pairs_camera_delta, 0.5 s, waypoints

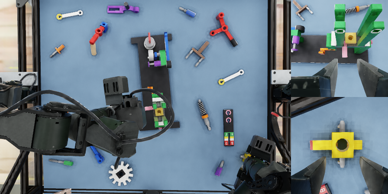R 358 222 653, 27 8 96, -34 94 2, 45. L -24 41 504, 54 -9 84, 11 99 3, 27. Camera 697, -3 2 -100

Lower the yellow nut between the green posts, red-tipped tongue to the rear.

R: position x=+6 y=+1 z=+22 rotation rx=+0.1 ry=+0.1 rz=+0.1 grip=-1 | L: position x=+0 y=+0 z=+0 rotation rx=+0.0 ry=+0.0 rz=+0.1 grip=+1
